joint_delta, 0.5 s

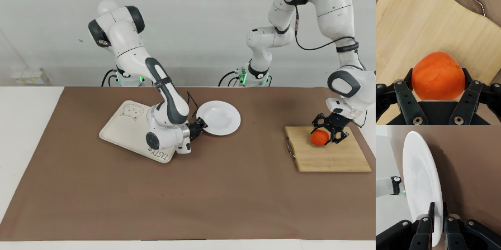R joints 15 40 13 -94 50 107 -41, 454 51 27, -56 64 -53, 35 -39 -85, 13. L joints 3 8 16 -126 -24 135 95, 531 581 52, 13 -20 -97, -84 -55 0, 70. Camera 1059 -44 887, -58 1 -81, 0 100 1

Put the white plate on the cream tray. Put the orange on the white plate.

R501501499505500497502487 L499496500498502499497460
